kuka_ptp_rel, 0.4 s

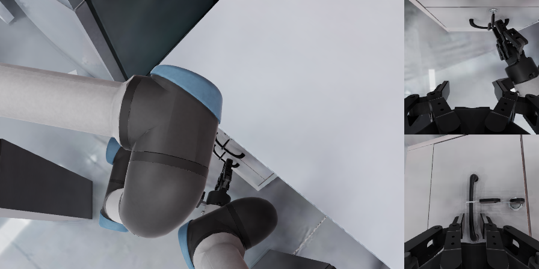R joints -198 59 37 -253 -129 -68, 292 -104 189, 95 9 -29, 30 -11 95, 24. L joints -195 -6 116 -202 -86 -61, 210 10 358, 7 -3 -100, -34 -94 0, 68. Camera 60 -102 1585, 21 8 -97, 36 -93 0

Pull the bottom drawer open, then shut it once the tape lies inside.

R: PTP_REL {A1 1.97, A2 -0.69, A3 2.10, A4 -0.86, A5 -1.76, A6 1.23}
R: GRIP(40.0)
